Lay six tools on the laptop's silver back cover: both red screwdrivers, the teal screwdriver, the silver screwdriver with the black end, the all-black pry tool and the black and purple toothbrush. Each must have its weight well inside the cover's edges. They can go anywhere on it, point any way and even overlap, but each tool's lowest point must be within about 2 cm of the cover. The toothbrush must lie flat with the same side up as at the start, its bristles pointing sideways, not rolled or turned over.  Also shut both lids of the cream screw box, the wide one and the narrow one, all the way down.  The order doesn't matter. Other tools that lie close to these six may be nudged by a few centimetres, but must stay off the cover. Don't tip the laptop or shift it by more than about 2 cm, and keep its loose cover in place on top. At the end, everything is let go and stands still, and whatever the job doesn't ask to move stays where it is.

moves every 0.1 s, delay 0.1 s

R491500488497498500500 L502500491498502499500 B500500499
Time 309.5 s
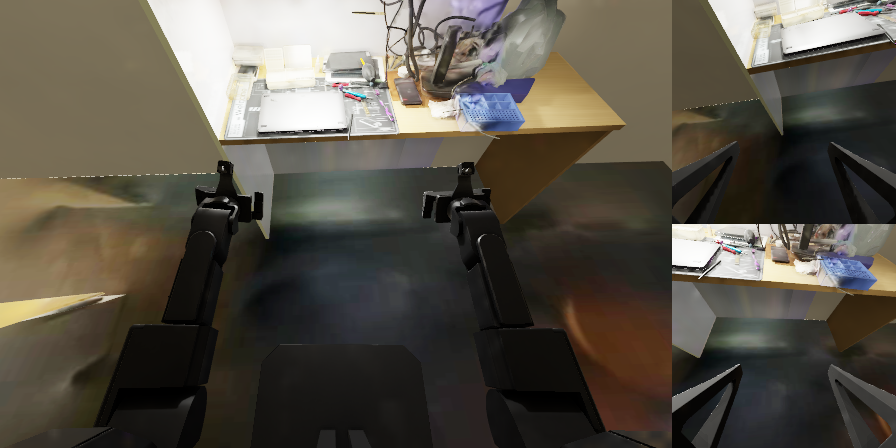C561 R570631348508554584599488498099e577607230 L436632349492555583599516499099e428606232

R482497477495496500500 L504499481496504498500
R476495470495495500500 L504496476496505498500
R480497478497496500500 L497499481497503500500
R478495481497496501500 L496497482498502500500
R475494476495495501500 L500497479496504498500
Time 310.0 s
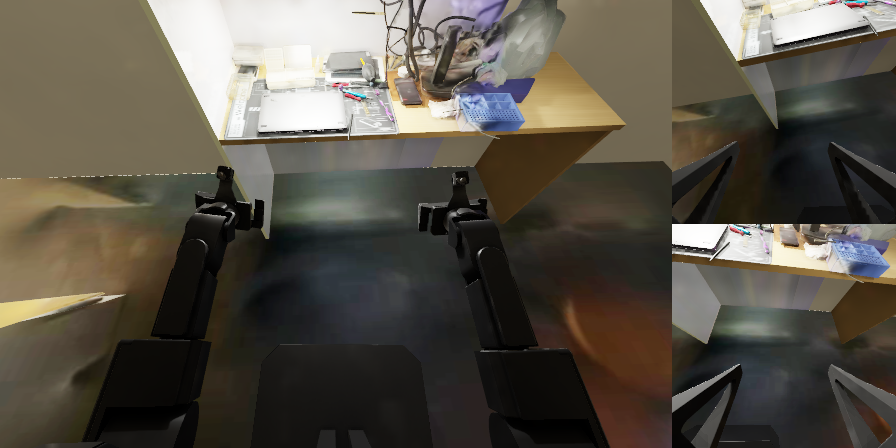C561 R564631338505563577599488503099e576608223 L439631342499561579599512492099e427606227

R470495470495494501500 L500497473495505498500
R478497478497496500500 L496498481497502500500
R478495480498496500500 L497496484498502500500
R476494476496495501500 L501496480497504499500
R471496469494494501500 L500497475496505499500
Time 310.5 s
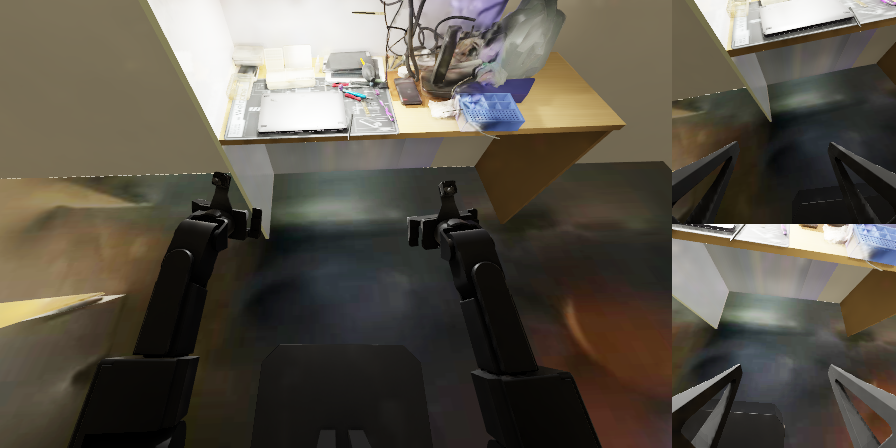C561 R554630326501570571599489510099e573608217 L441630334507566575599507485099e424605221

R479497478497496501500 L497499482497503500500
R479495481498496501500 L497495486498502500500
R477495476495496501500 L500493483497503499500
R471496469494495501500 L499493479497504499500
R478496479497496501500 L497496485498502500500
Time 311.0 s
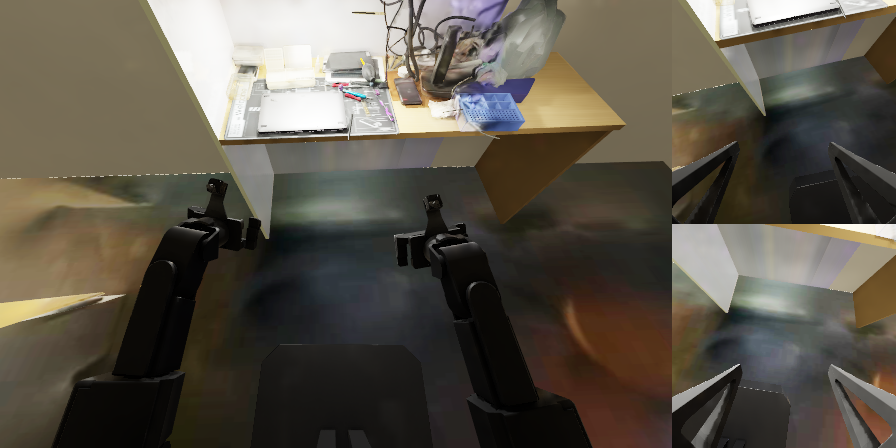C561 R546631315497577563598491516099e571608211 L442629326512570570598504480099e421604216

R479495479497496502500 L497494488498502501500
R478495475495495501500 L499491487498503500500
R472496469494494501500 L499489485498503500500
R479497479497496501500 L497494488
R481493481497497501500 L499492492
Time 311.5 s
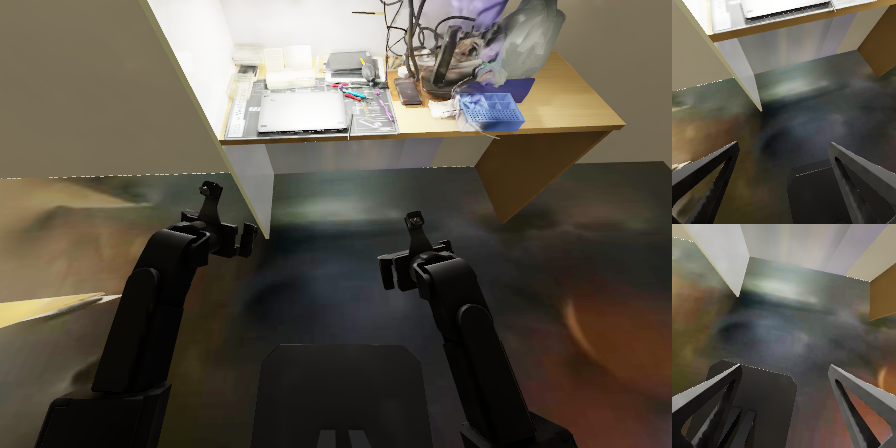C561 R535630302492584554597495523099e567607204 L442625321515573567597502476099e418602213

R479492475495496501500 L498490492499501500500
R475491474496495502500e496498489 L498488492499502499500
R479488478496496501500e498499493 L497488494
R485485484497496500500 L497489494
R489484489499497501500 L498489495
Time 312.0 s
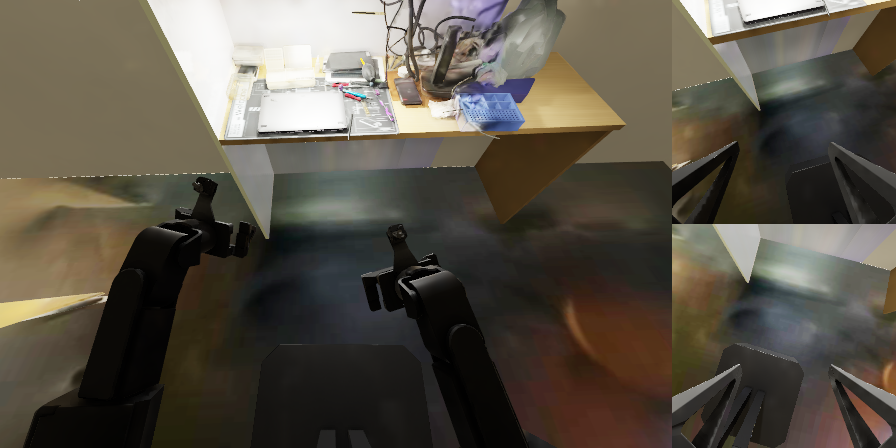C561 R527627291489589545596497529099e564607201 L442620319517573566597500474099e417602213

R490489491 L498492496499501501500
R489484490498498501500 L497490495
R488477486496497501500 L498484496500501500500
R490478496501497502500e497502505 L498486498
R494487502503498502500e501501505 L497492500
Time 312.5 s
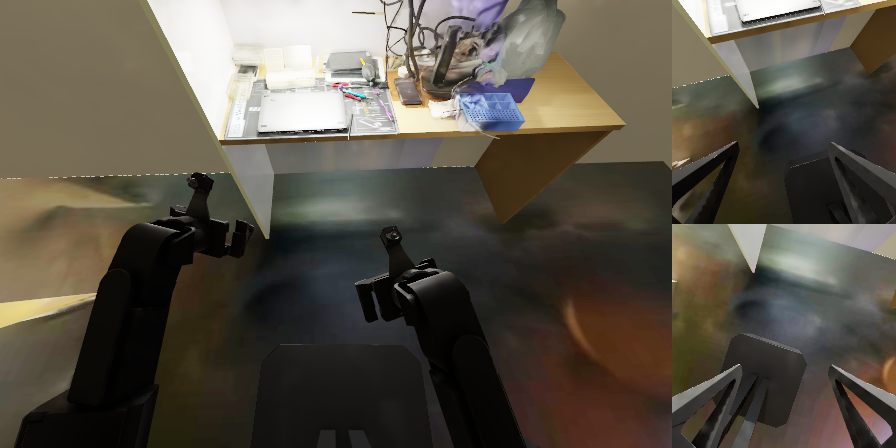C561 R523620286486591539595500532099e562607200 L443615317518575564596499473099e416601212

R499496503 L497497500
R499496503 L497497500
R499496504 L497497500
R499496504 L497497500
R499496504 L498498500
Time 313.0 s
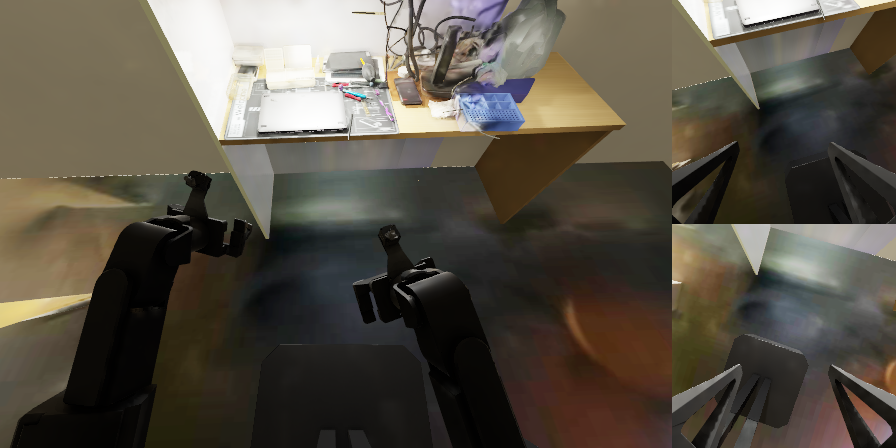C561 R522620286486591539595501532099e561607201 L442615317518575564596500473099e416601212

R499497502
hold
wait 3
B505499500
B510499500
B515498500
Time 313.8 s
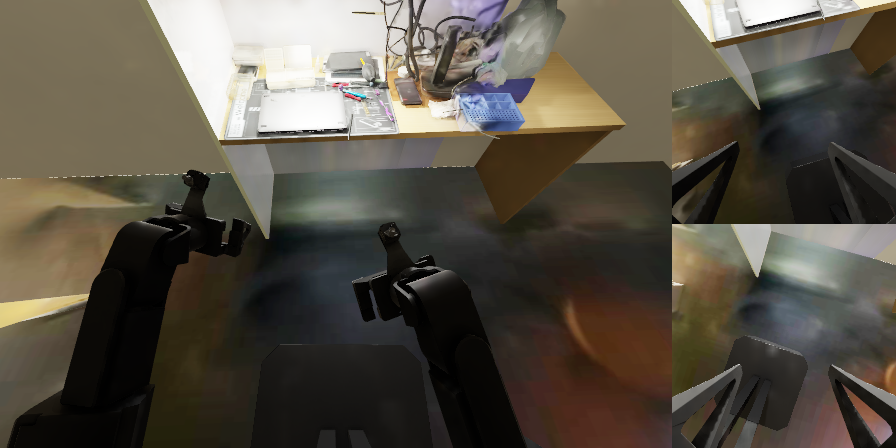C561 R522619287485590540595501533099e561607202 L442614317518574564596500473099e415601213

B519498501
B520497501
B520496501
B520496501
B520496501
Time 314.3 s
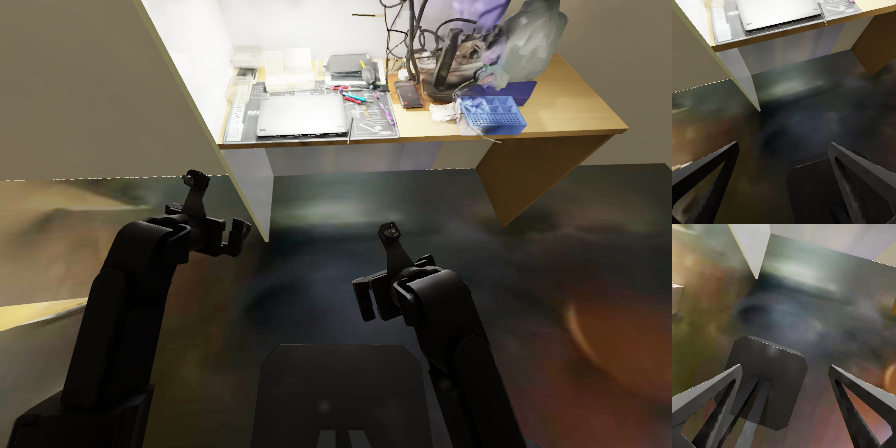C560 R522619288485590540594501533099e562607203 L442614318518574564596500474099e416601213

B520496501
B520496501
B521496501
B521496501
B521496502
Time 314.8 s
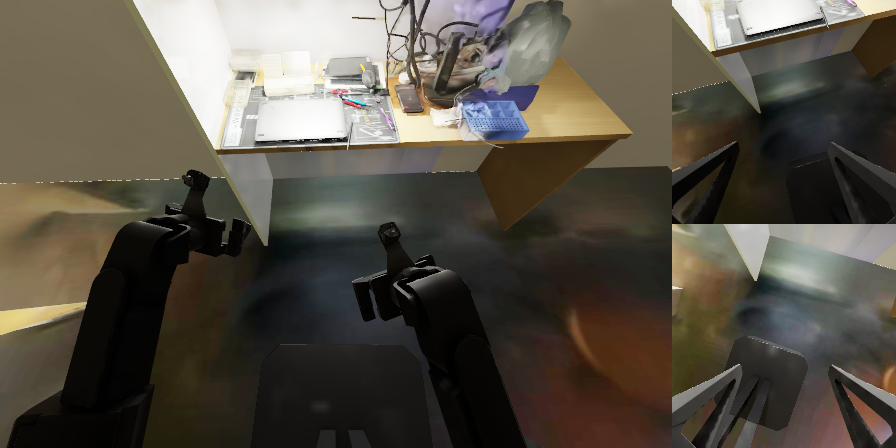C559 R520618289485590540594501533099e560607205 L440614320518574564596500474099e414601215

B521496502
B520496502
B520496501
B520496501
B520496501
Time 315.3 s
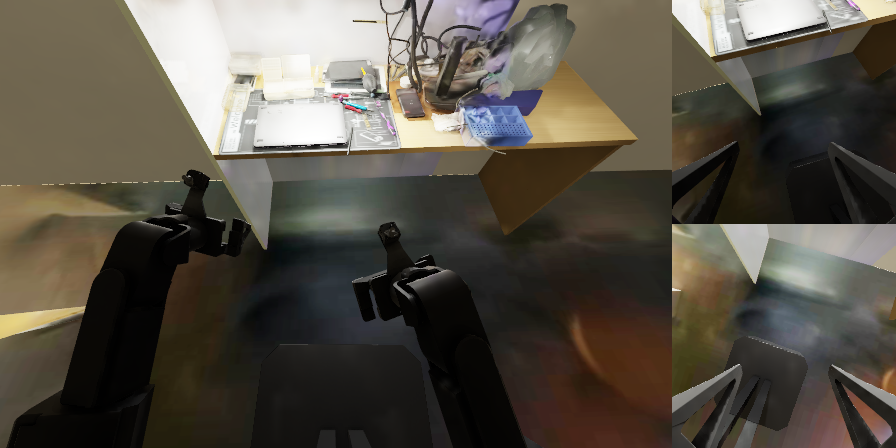C560 R527617293485590540595501533099e567606208 L447613324518574564596500473099e420599219

B520496502
B520496502
B520496501
B520496501
B520496502
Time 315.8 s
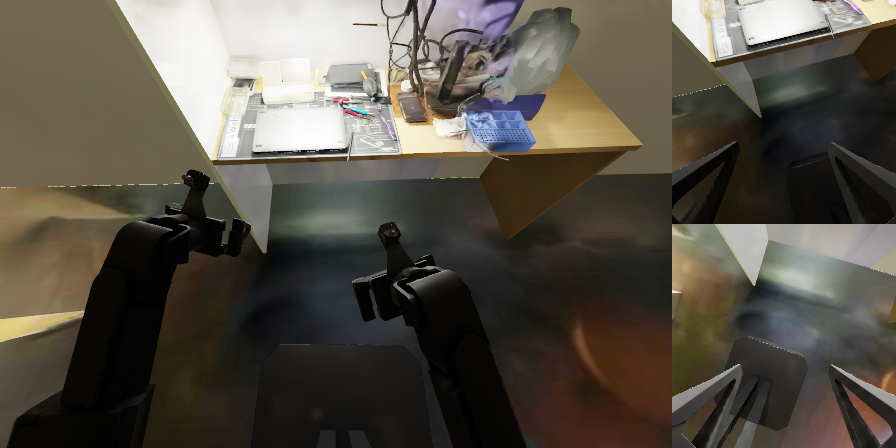C560 R521615288485590540594501534099e562603204 L441611318517574565597500474099e415597213

B521496502
B521496501
B521496501
B521496501
B520496501
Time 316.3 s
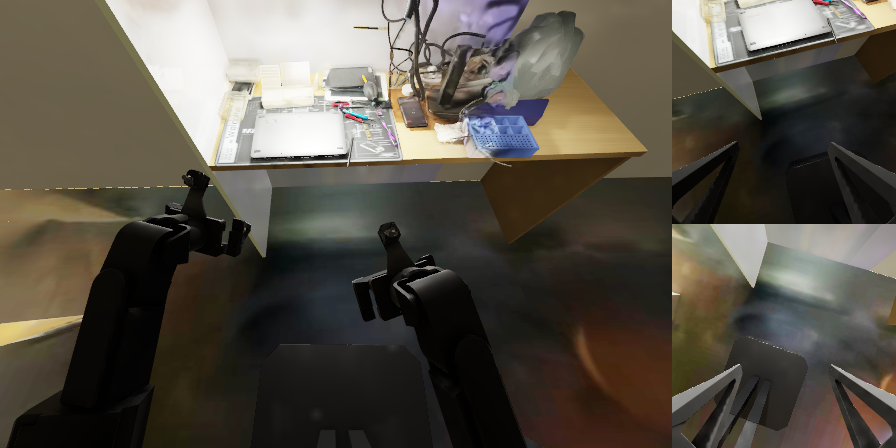C560 R525618288485590540595501532099e564606203 L445613320518574564596500473099e418600215

B520496502
B520496502
B520496502
B520496501
B520496501
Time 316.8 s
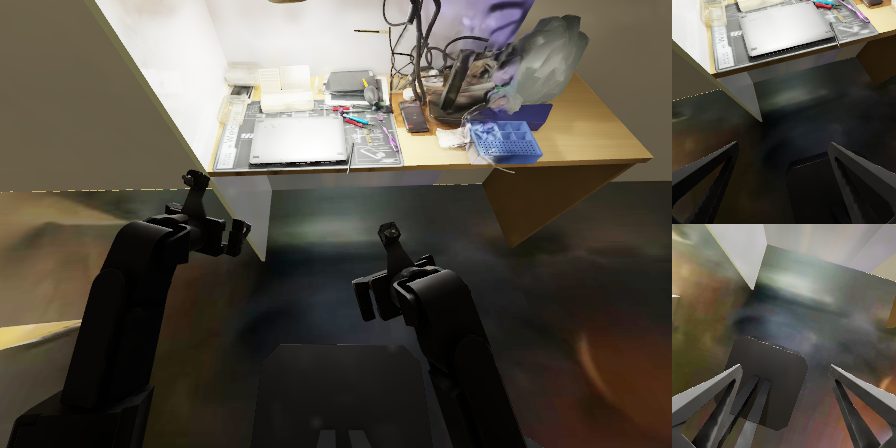C560 R524618288485590540594501533099e564607203 L443614318518574564596500474099e417600213

B520496501
B520496501
B520496502
B521496502
B521496502
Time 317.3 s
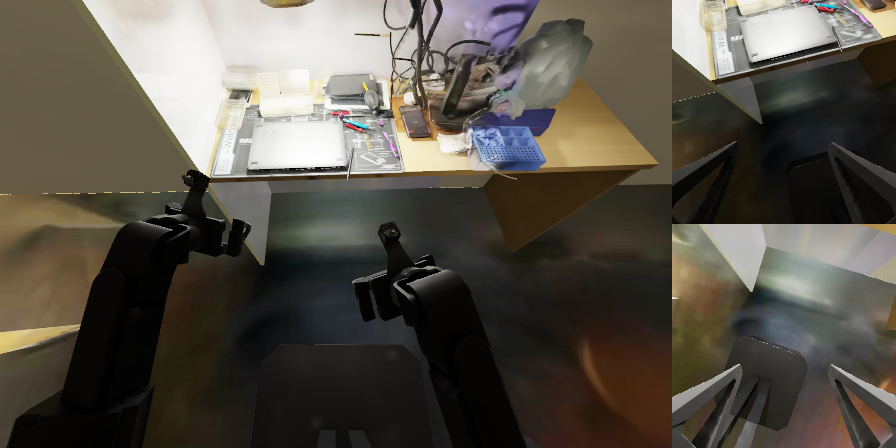C560 R523613289485590540594501534099e564602205 L443609319517574565597500474099e417596214

B521495501
B520495501
B520495501
B520496502
B520496502
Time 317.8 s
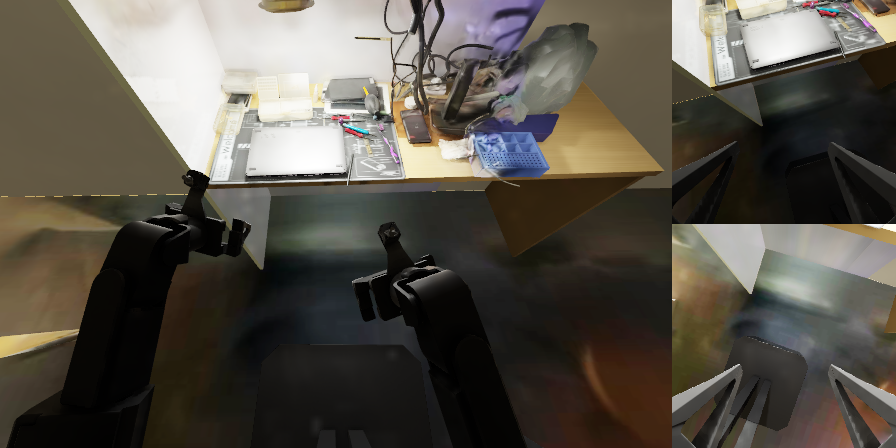C560 R526618288485590540594501533099e566607203 L446614319518574564596500473099e420600214

B520496502
B521496501
B521496501
B521496501
B520496502
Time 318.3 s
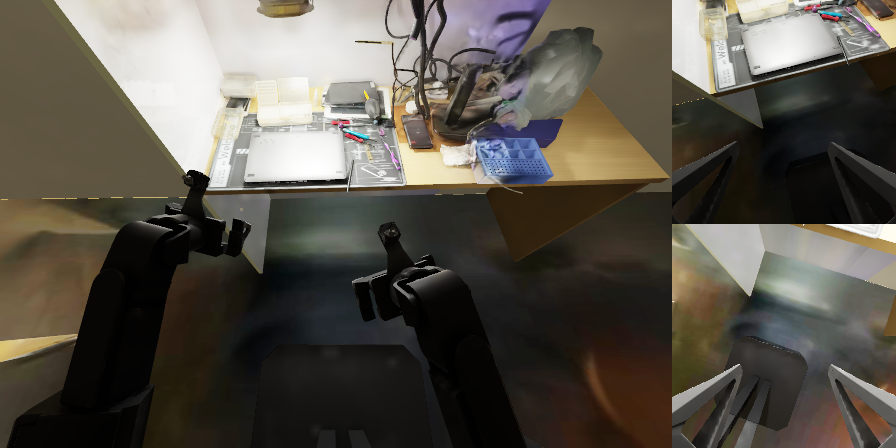C560 R525618288485590540594501533099e565607203 L445614318518574565597500474099e419600213

B520496502
B520496502
B520496501
B520496501
B520496501
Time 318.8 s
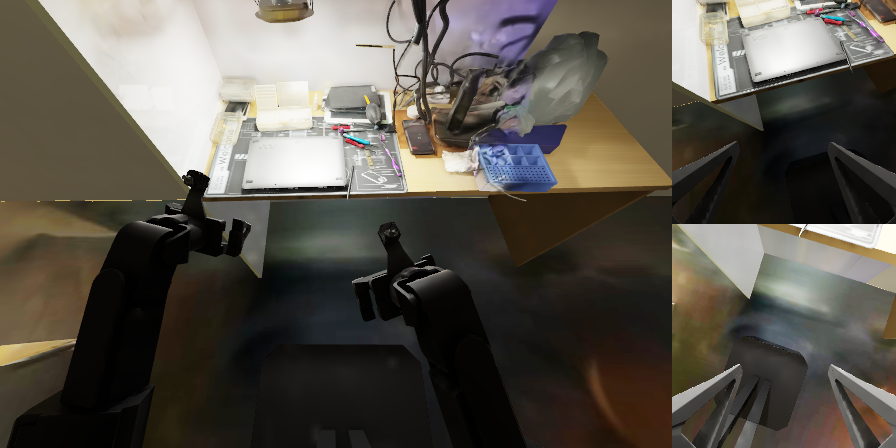C560 R529622289485590540594501533099e569611204 L448618320518574564596500474099e422604215

B520496502
B520496502
B521496502
B521496501
B521496501
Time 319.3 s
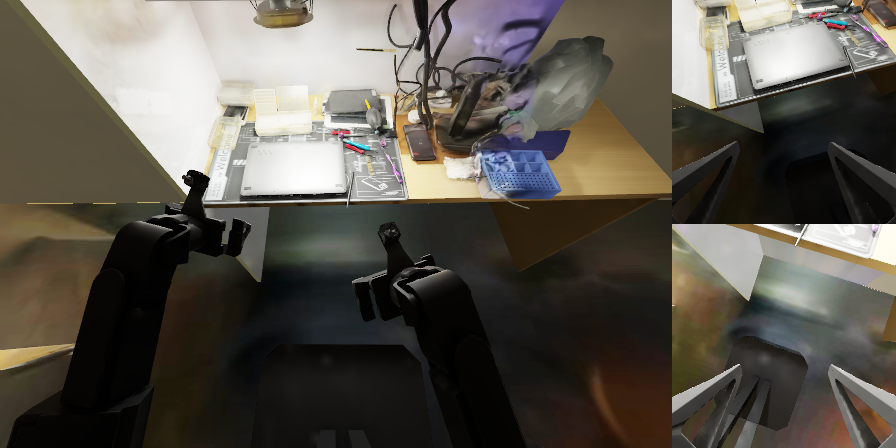C560 R523617290485590540594501534099e564606205 L443613320517574565597500474099e417599215

B520496501
B520496501
B520496502
B520496502
B520496501
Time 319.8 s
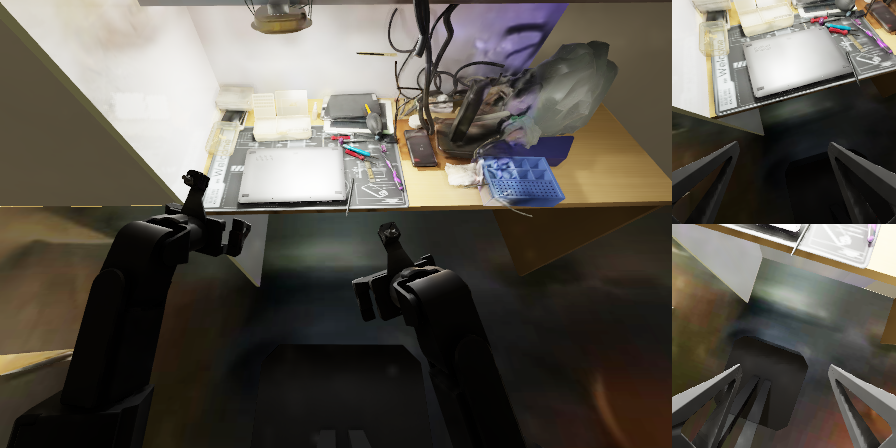C560 R525620288485590540595501533099e564608203 L445615318518574564596500473099e418602214

B520496501
B520496502
B520496502
B520496502
B521496501
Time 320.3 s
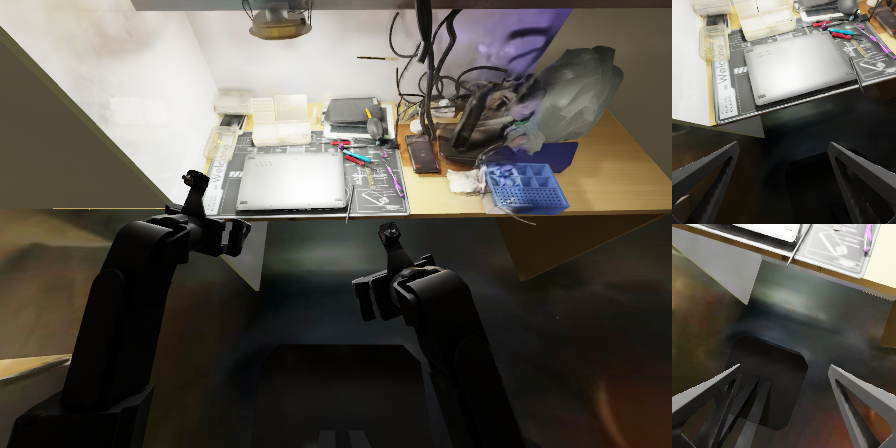C560 R524619287485590540594501533099e564608202 L444615318518574564596500474099e418601213

B521496501
B521496501
B520496501
B520496502
B520496502
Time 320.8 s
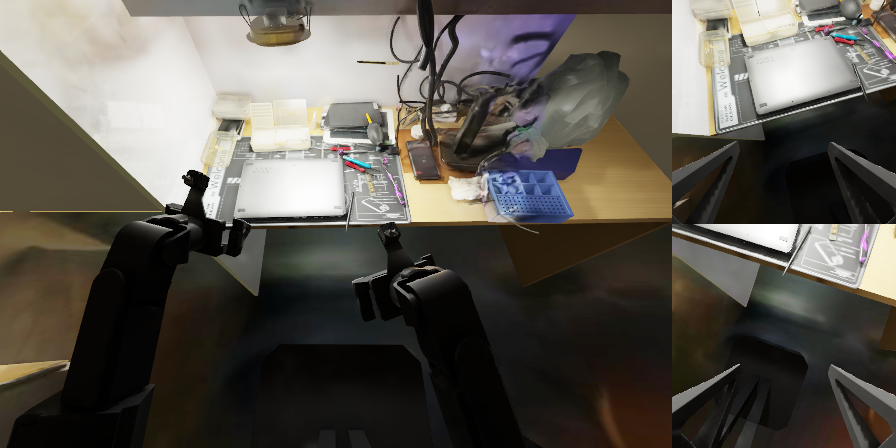C560 R525616285485590540594501533099e565605200 L445612316518574564596500474099e419599211

B520496502
B520495501
B520495501
B520495501
B520496501
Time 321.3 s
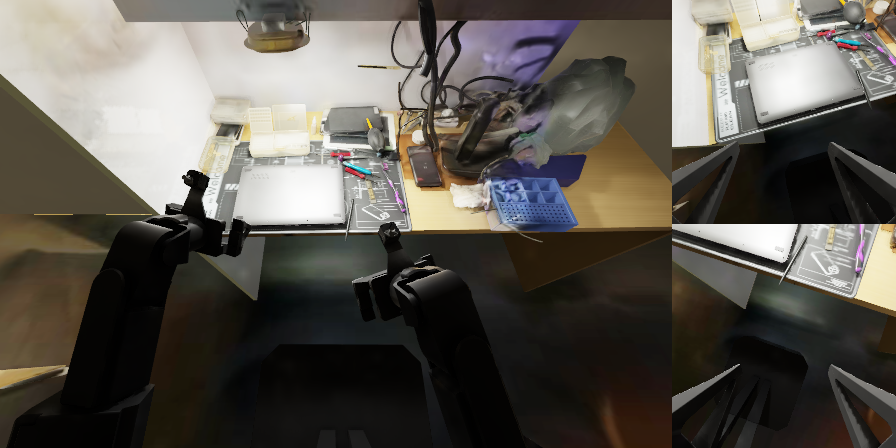C560 R524615287485590540595501532099e563603202 L444610318518574564596500473099e417597213

B521496502
B521496502
B521496502
B520496501
B520496501
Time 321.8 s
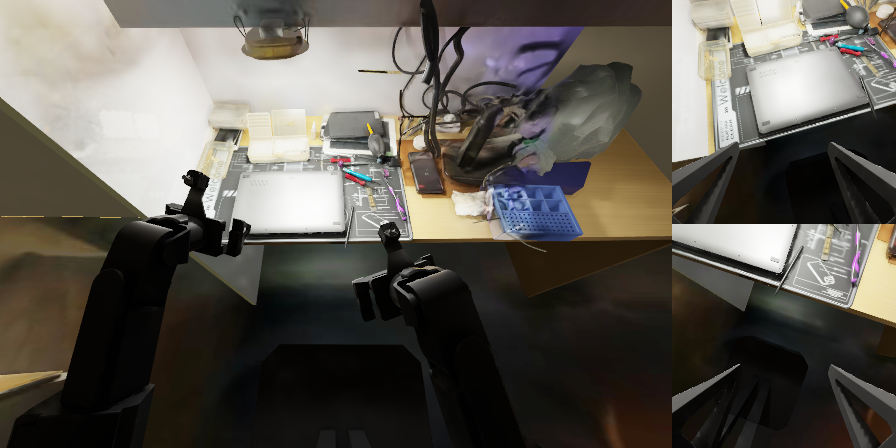C560 R526614285485590540594501533099e566603201 L446610315518574565597500474099e420597211

B520496501
B520496501
B520496502
B520496502
B520496502
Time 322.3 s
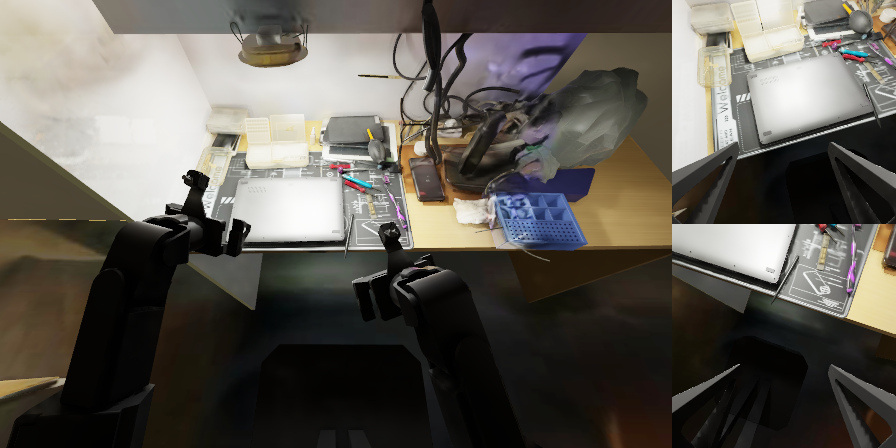C560 R521619287485590540594501533099e561607202 L441614317518574564596500474099e415601212

B520496501
B520496501
B520496501
B521496501
B521496502
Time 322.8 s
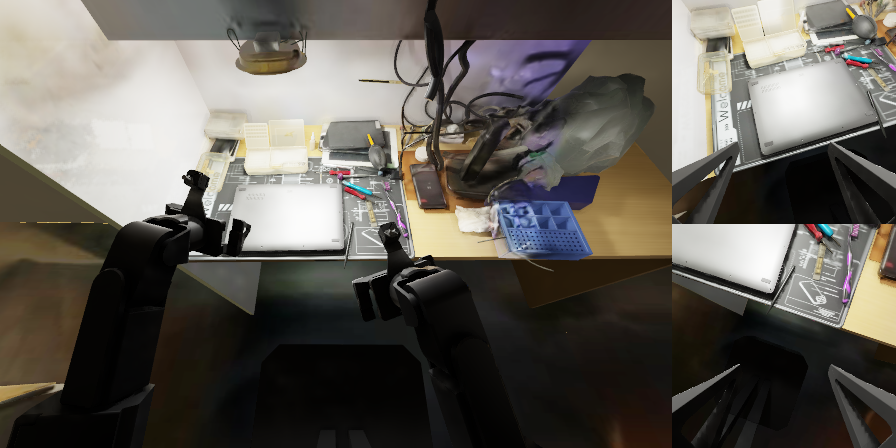C560 R526621284485590540594501533099e566610199 L446617314518574564596500474099e420603210

B521496502
B520496502
B520496501
B520496501
B520496501
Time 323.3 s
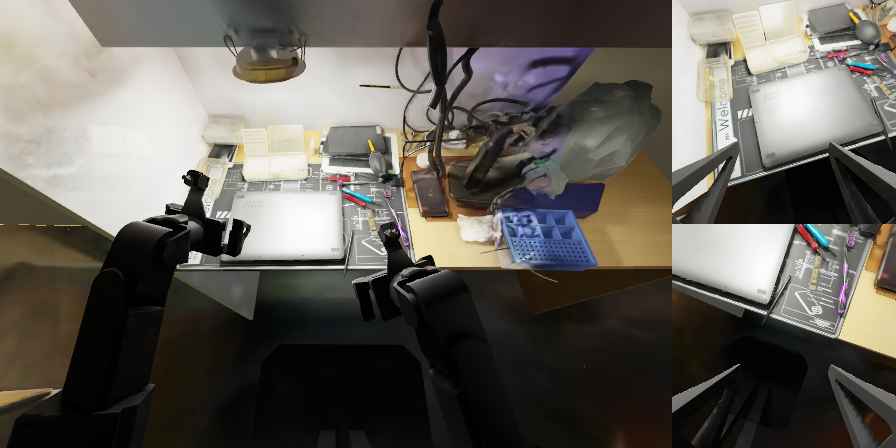C560 R523618288484590540594501534099e564607203 L442614317517574565597500475099e417600212

B520496501
B520496501
B520495502
B520495502
B520495502
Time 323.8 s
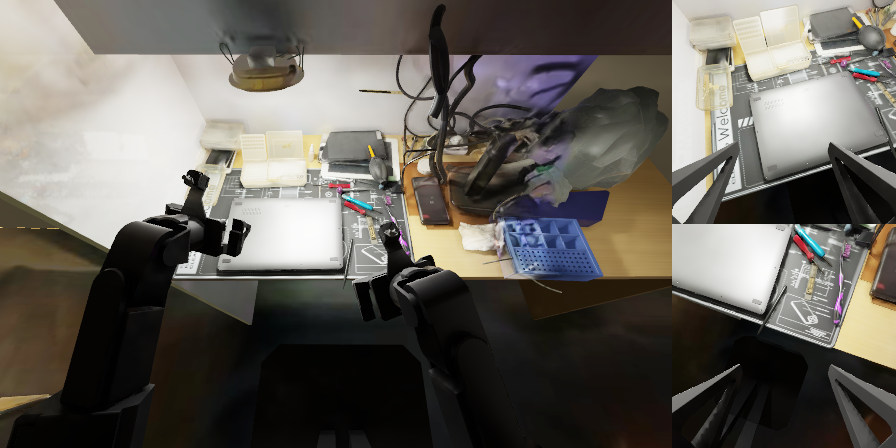C560 R526614285485590540594501533099e565603200 L446610315518574564596500473099e419597211

B520496501
B520496501
B521496501
B521496502
B521496502
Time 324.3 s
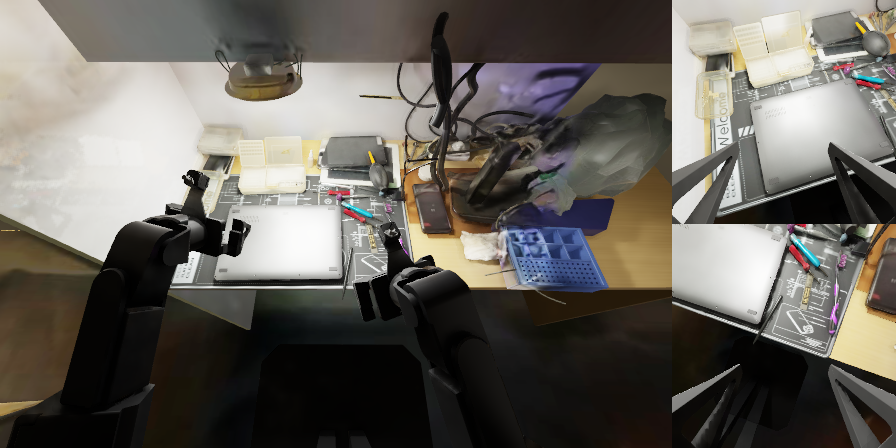C561 R523620286485590540594501534099e563609201 L442616315517574565597500474099e417602210

B520496501
B520496501
B520496501
B520496502
B520496502
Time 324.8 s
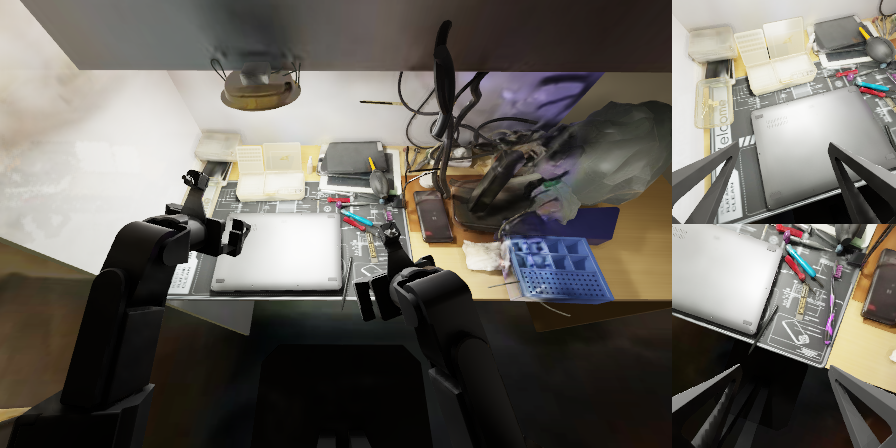C560 R524619288485590540595501532099e563608203 L444615319518574564596500473099e417601215

B520496501
B520496501
B520496502
B520496502
B521496501
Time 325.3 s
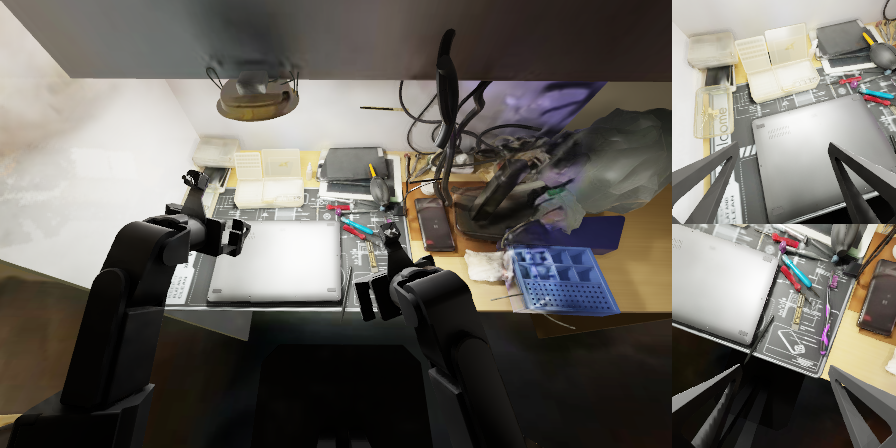C560 R524618289485590540594501533099e564607204 L443614319518574565597500474099e418600214

B521496501
B521496501
B520496502
B520496502
B515496501
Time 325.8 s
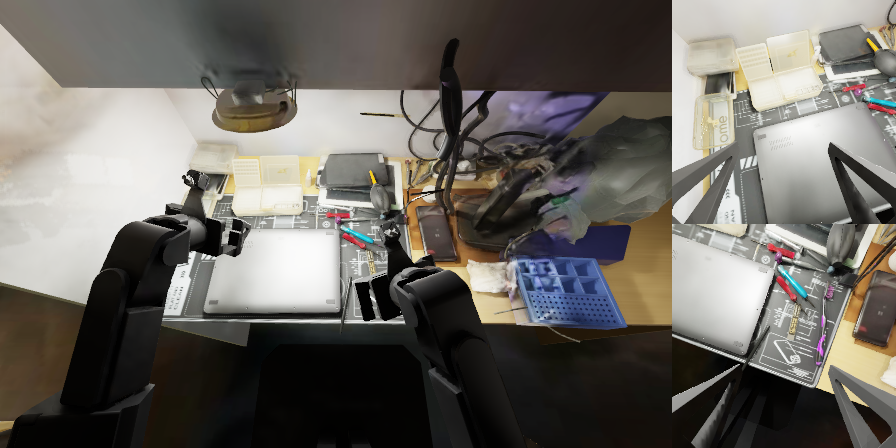C560 R523621290485590540594501533099e563610204 L443617320518574564596500474099e417603215

B510497501
B506497501
hold
hold
hold
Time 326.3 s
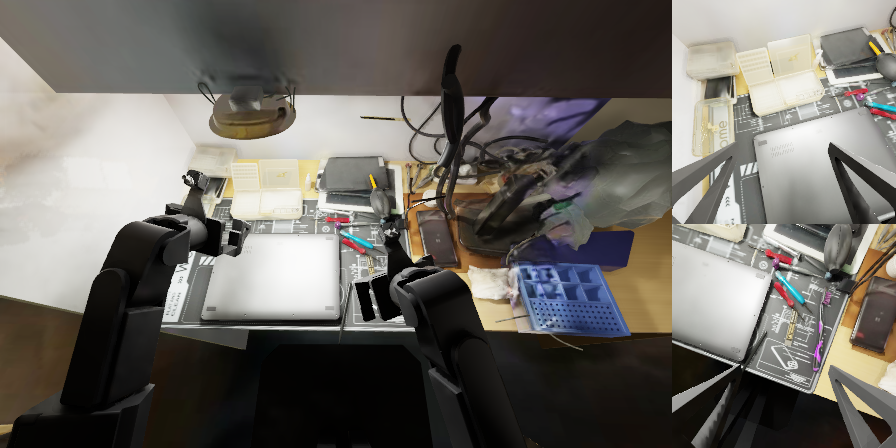C561 R528620284484590540594501534099e569609199 L448616313517574565597500475099e423602211

hold
L504503514499503502500
L507506529499506504500
L509506540499508506500
L503506527498505505500
L504508525498505504500
L507510530497507505500
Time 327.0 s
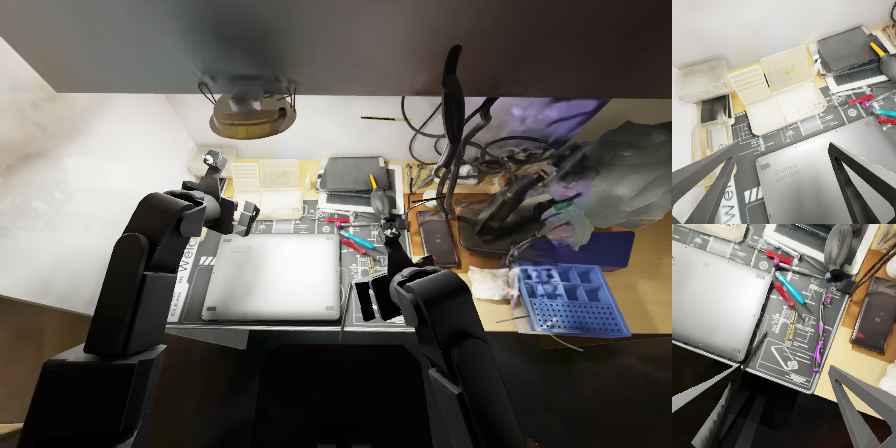C561 R528620284484590540594501534099e569609199 L451617325519576562594505465099e421602224

L507508539498507506500
L502504527499504505500
L503509523498504505500
L506511529497507506500
L508508539498507506500
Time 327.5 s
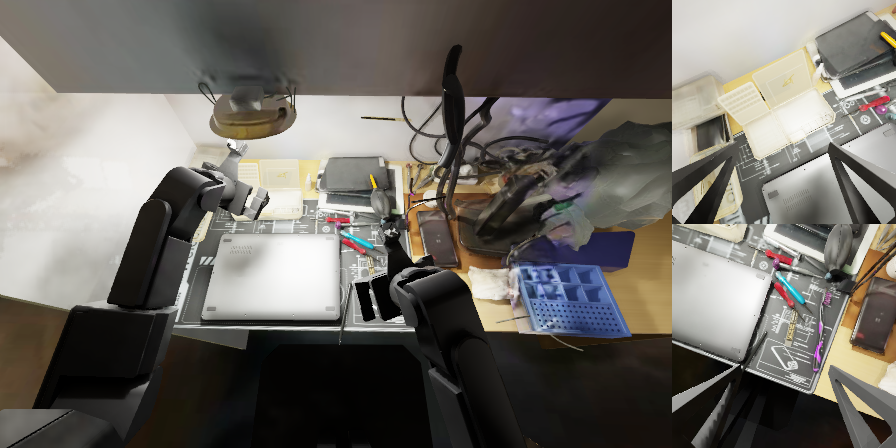C561 R528620284484590540594501534099e569609199 L455621339520580557588511454099e421599239

L502503529499504504500
L502508524495505504500
L503511529492506506500
L503505537493506506500
L501503539491507506500
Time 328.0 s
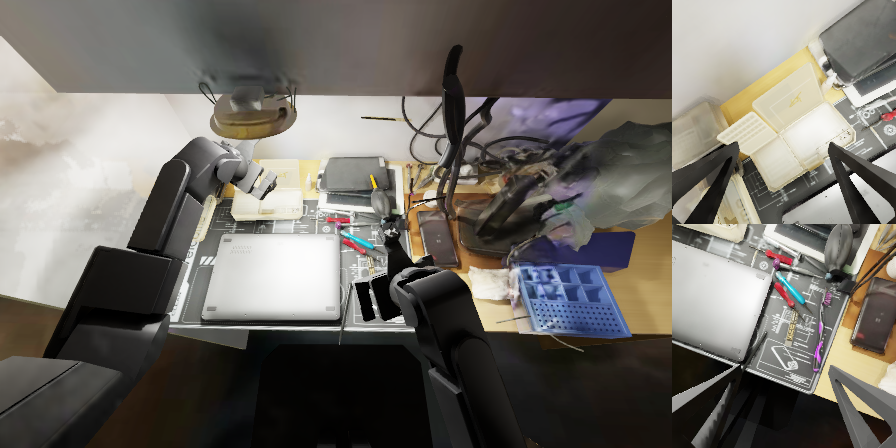C561 R528620284484590540594501534099e569609199 L456621355517585551582517445099e421592257

L500512535486507508500
L501511525489504505500
L505519512489505505500
L506534501486508507500
L505536497485507507500
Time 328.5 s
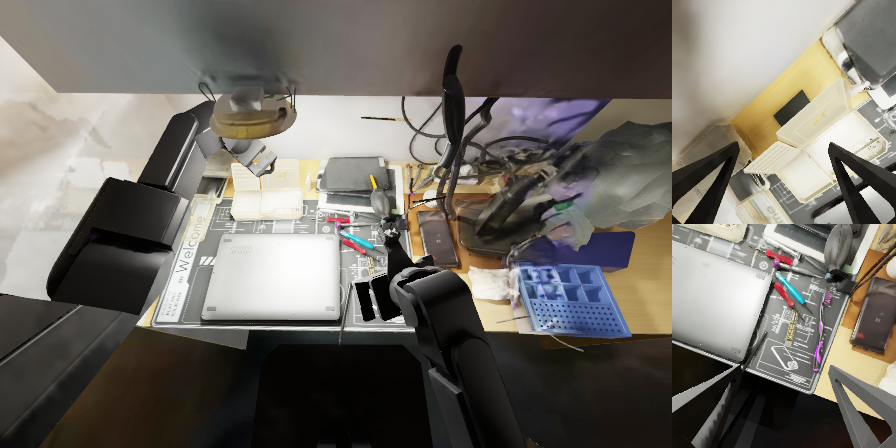C561 R528620284484590540594501534099e569609199 L453629365510595531572514433099e423582275

L505525497488506506500
L505510492495503503500
L508499487500500500500
L510490483506499496500
L508490479508499495500
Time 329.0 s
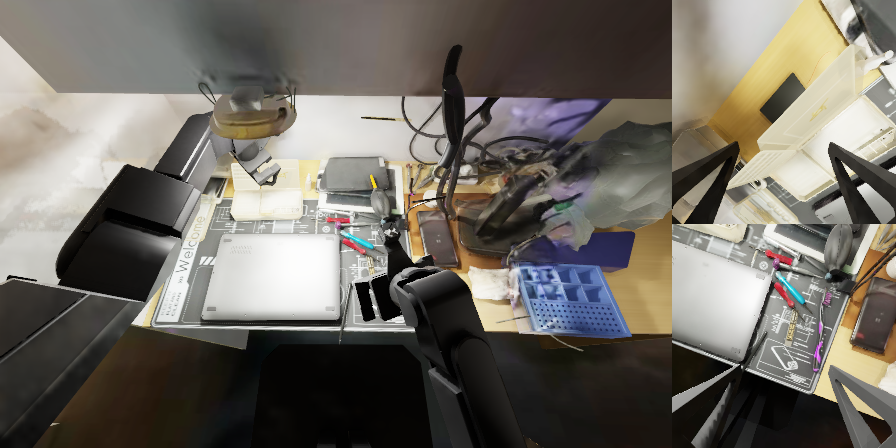C561 R528620284484590540594501534099e569609199 L456632361509597524570511429099e424581276

L499490476509498496500
L498492473509497496500
L500499467506497497500
L500505464504498497500
L501515464504495495500e489516458
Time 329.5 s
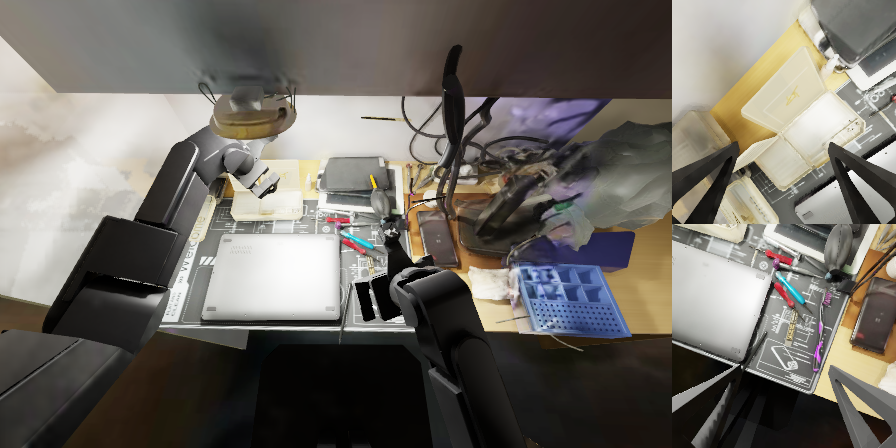C561 R528620284484590540594501534099e569609199 L457626350514591539574517435099e420591259

L502522465505492492500e493517455
L501517475503496495500
L502513484500496497500
L500511493501493497500
L504514491500494496500
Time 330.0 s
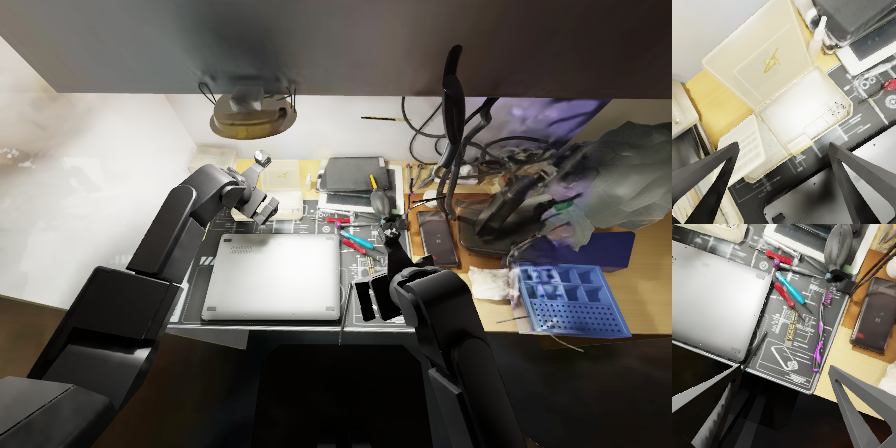C561 R528620284484590540594501534099e569609199 L455634341516587546583513446099e418596246

L507516487498497497500
L509513493499499498500
L507511497500499498500
L506513496
L506514495
